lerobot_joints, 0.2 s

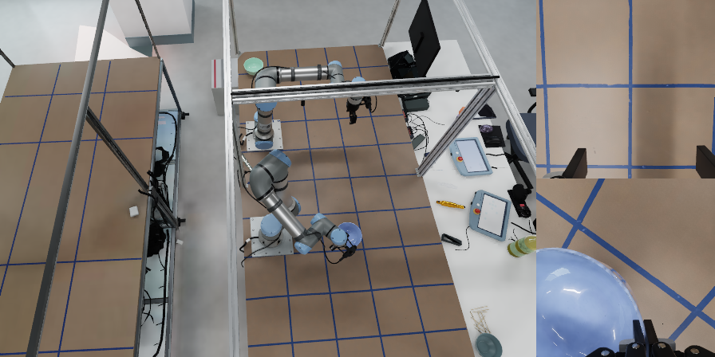R joints 43 -106 134 -120 -74 8, 380 -480 144, 20 15 -97, -79 -55 -25, 3. L joints -92 -92 -86 -88 91 -3, 521 230 347, 5 2 -100, 2 -100 -1, 88. Camera -41 -992 2051, 2 45 -89, 100 -7 -1
{"right_j1.pos": 43.1, "right_j2.pos": -106.1, "right_j3.pos": 133.6, "right_j4.pos": -119.8, "right_j5.pos": -74.3, "right_j6.pos": 8.3, "right_grip.pos": 4, "left_j1.pos": -91.7, "left_j2.pos": -92.2, "left_j3.pos": -86.3, "left_j4.pos": -88.2, "left_j5.pos": 91.1, "left_j6.pos": -3.0, "left_grip.pos": 100}

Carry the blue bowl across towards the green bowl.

{"right_j1.pos": 60.0, "right_j2.pos": -105.0, "right_j3.pos": 133.0, "right_j4.pos": -120.8, "right_j5.pos": -74.3, "right_j6.pos": 8.2, "right_grip.pos": 0, "left_j1.pos": -92.5, "left_j2.pos": -90.8, "left_j3.pos": -89.2, "left_j4.pos": -86.8, "left_j5.pos": 90.3, "left_j6.pos": -3.8, "left_grip.pos": 95}
